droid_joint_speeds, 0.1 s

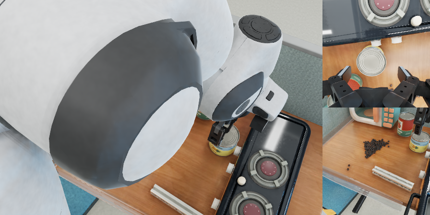R joints -6 7 -6 -146 3 153 35, 445 -98 100, 0 2 -100, -99 10 0, 85. Camera 10 -169 851, 46 26 -85, 49 -87 0

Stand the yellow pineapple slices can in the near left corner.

[0.00, 0.03, 0.00, 0.04, 0.02, -0.01, -0.02, 0.00]
